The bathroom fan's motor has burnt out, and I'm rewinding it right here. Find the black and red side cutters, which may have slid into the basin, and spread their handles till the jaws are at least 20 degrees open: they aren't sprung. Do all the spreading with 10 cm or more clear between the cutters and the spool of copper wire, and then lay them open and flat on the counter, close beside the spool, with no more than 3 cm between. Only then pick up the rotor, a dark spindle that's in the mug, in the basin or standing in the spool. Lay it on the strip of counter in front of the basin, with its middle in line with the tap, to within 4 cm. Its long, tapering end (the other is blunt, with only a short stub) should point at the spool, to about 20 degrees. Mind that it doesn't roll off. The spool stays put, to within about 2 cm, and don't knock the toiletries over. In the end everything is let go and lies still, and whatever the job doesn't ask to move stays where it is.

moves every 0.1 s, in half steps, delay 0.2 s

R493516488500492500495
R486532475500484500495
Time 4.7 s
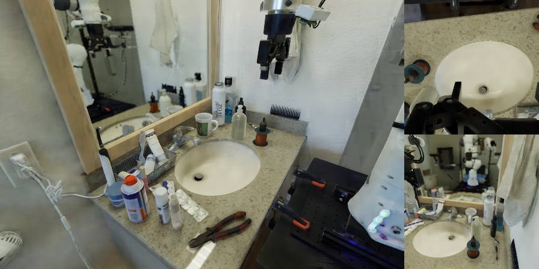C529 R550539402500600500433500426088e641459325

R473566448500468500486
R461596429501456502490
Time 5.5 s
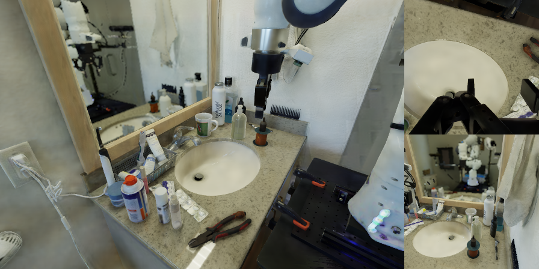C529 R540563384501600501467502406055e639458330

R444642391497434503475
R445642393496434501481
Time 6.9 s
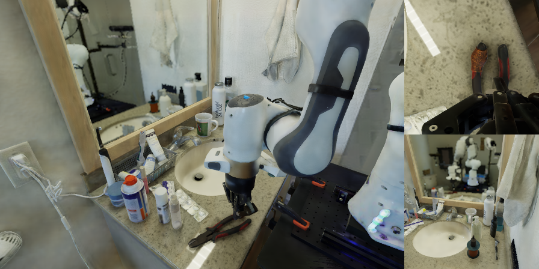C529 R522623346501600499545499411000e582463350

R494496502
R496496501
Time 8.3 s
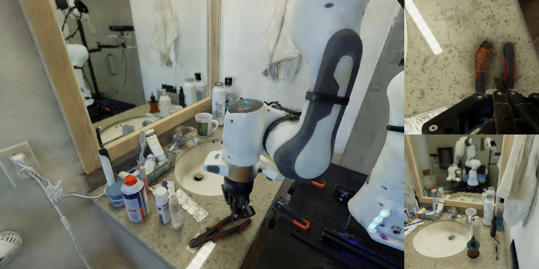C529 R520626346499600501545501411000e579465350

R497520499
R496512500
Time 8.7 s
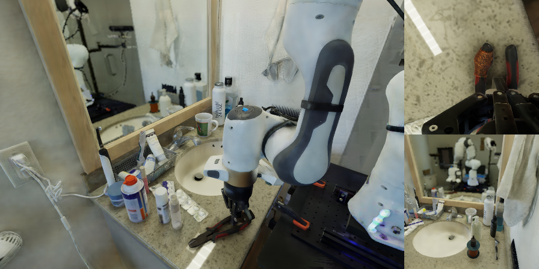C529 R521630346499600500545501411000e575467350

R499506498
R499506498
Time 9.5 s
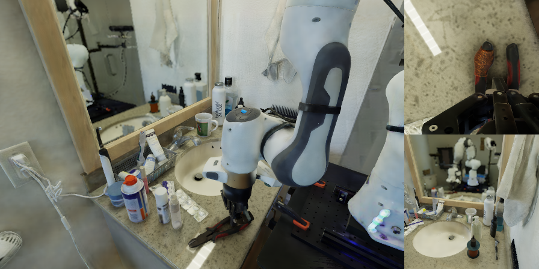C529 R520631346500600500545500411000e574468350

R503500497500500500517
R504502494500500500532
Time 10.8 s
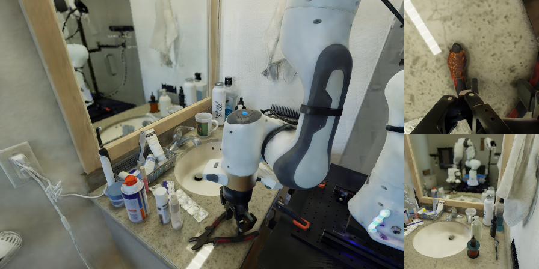C529 R520631344499600500545501411052e574468349

R504498499
hold
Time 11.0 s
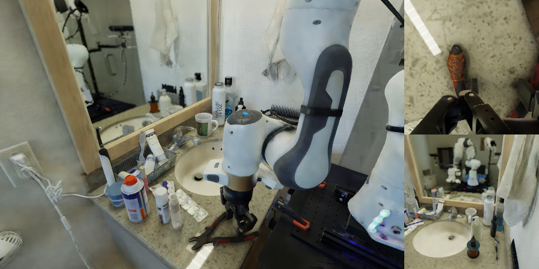C529 R521631344499600500545500411052e573468349

hold
hold
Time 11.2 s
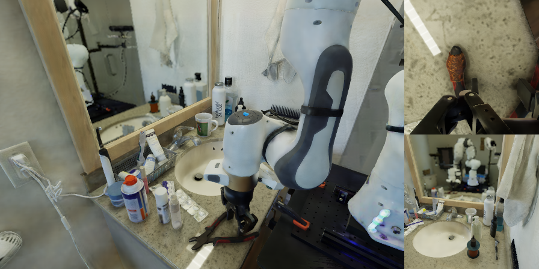C529 R521632344499600500545500411052e573468349

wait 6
R500474500500500500492
R500450500500500500492
R477442503500480500487
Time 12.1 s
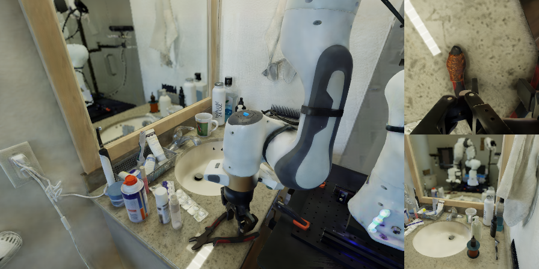C529 R521631344499600500545500411051e574468349

R458440508501460497493
R441456515501442497492
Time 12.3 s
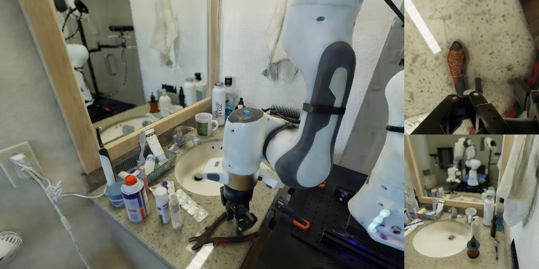C529 R520629343498600500546501411043e576467349

R427474516500434496500
R437500514500444496500
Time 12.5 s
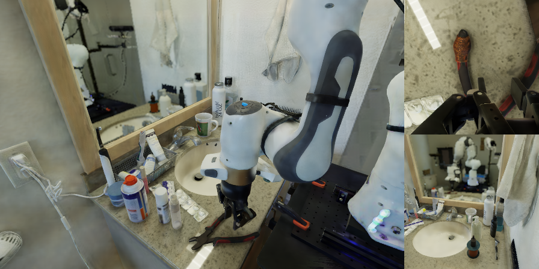C529 R517625343498600501555502416037e579465350

R449522512498456494500
R468542506498474494500
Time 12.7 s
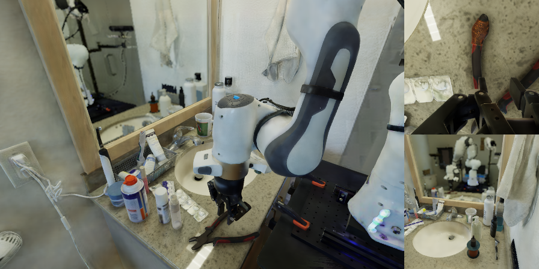C529 R511621345497600501570503428034e579465350

R482556503498484494500
R486556501498490494500
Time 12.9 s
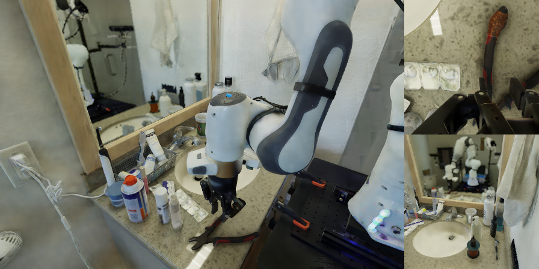C529 R509622345497600502574503433034e578465351

R486554503497494497500
R484540502
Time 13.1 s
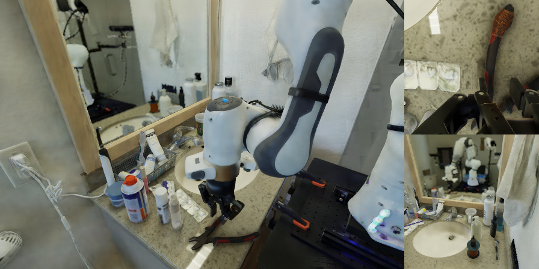C529 R509625345498600501576502436034e576467352

R484528502
R484520502
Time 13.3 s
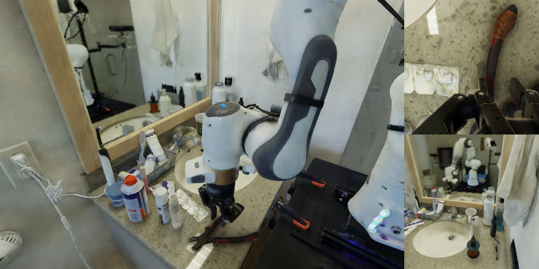C529 R509627345499600501577501436034e573469353

R484514502
R486512501500498500466
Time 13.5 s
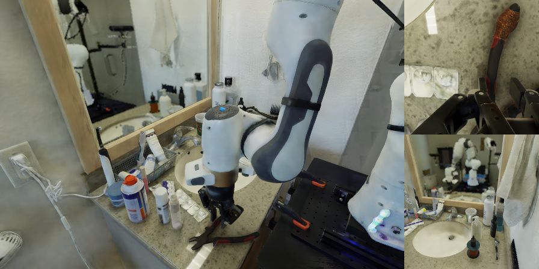C529 R509629345499600500577501436034e572470353

R488512503500498500466
R490512502500498500469
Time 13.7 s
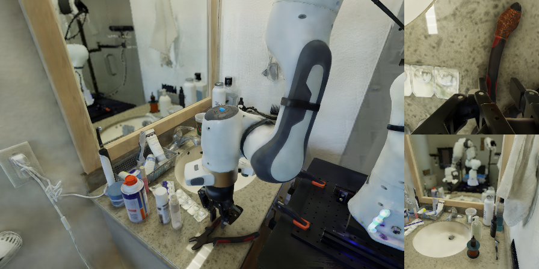C529 R508629345499600500577501436033e572470353

R492510501500498500478
R496508501499498498487
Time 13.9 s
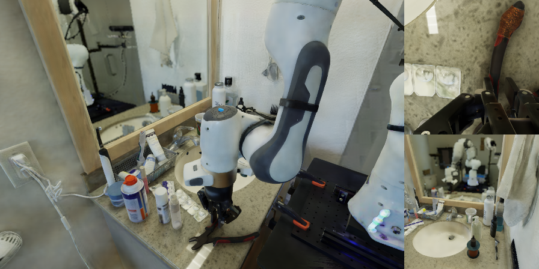C529 R508629346499600501577501437017e571470353

R500508500499500498487
R502508499499500498487
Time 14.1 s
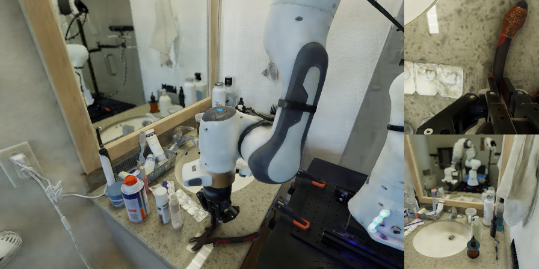C529 R507630346499600501578501437013e571471353

R504508500
R504508500
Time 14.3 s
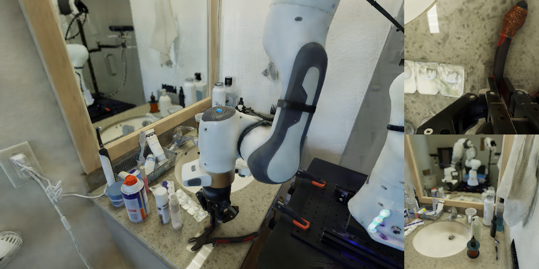C529 R507630346499600501578502437013e570471353

R504508500
R504508500
R504508500
R504508500
R504506500
R504508500
R504508500
R504506500
R504506500
R504506500
R504506500
R504506500
R504506500
R504506500
R504506500
R504506500499500498514
R504506500499500498510
R504506500499500498510
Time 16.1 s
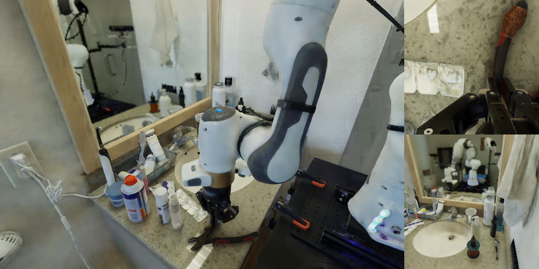C529 R506630346499600501578502437013e570471353

hold
R498496501
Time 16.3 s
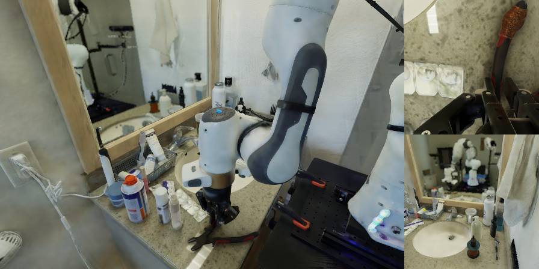C529 R507630346499600501578501437022e570471354

R500500500
hold
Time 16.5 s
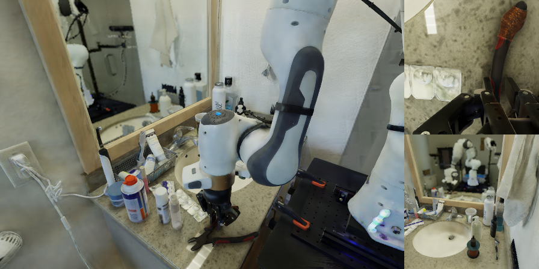C529 R507632345500600500578500437023e569472354

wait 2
R498496501
R496494500
R496494500500500500477
R496494500500500500477
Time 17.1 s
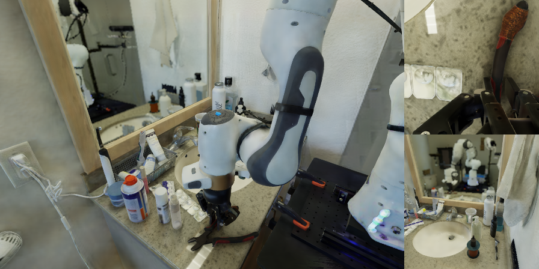C529 R507632346500600500578500437023e569472354

R497492499500500500479
R499488498499500498486
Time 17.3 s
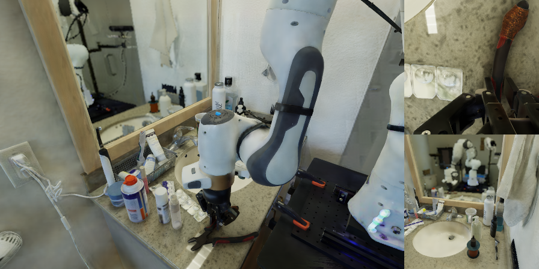C529 R507631346500600500578501437014e569472354

R499488498499500498486
R499488498499500498486
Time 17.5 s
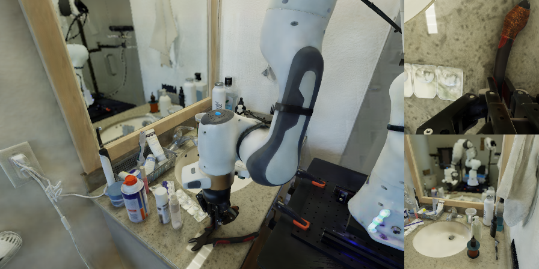C529 R507631346499600500578501437014e569472354

R500488500
R500488500
R502488499
R502490499
R503464501
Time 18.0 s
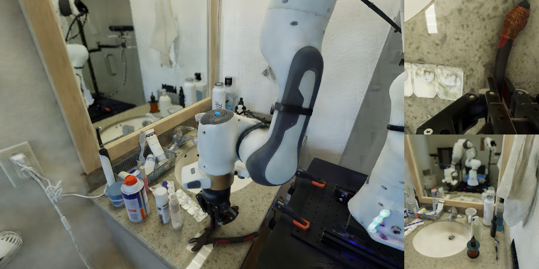C529 R507631346500600500578500437014e569472354

R505438502500504500490
R530416533501528502490
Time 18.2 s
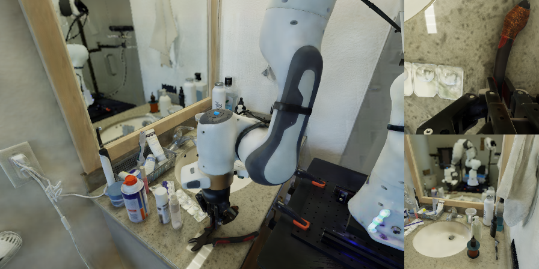C529 R507631345500600500578500437014e569472354

R559402563501550502490
R603420601503578501490
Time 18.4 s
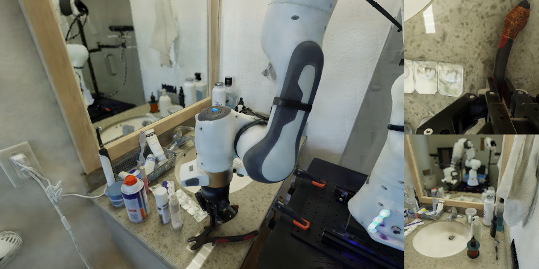C529 R506628345501600499577499436014e572470355

R635442623502598499490
R652462633502610499490
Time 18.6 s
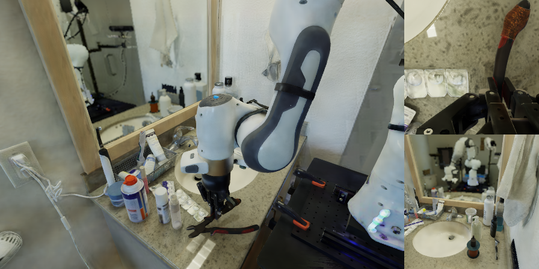C529 R508622350501600498568498426014e577467355

R655474634502616499490
R649478632504618500490
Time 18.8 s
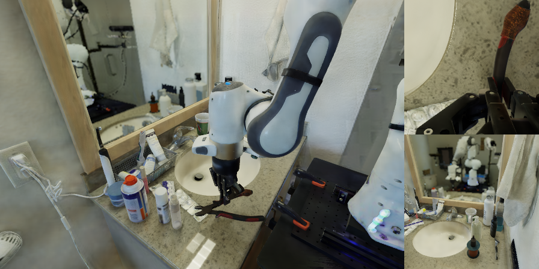C529 R517619360502600497547497412014e585463355

R643478628505620502490
R640480625507620502490
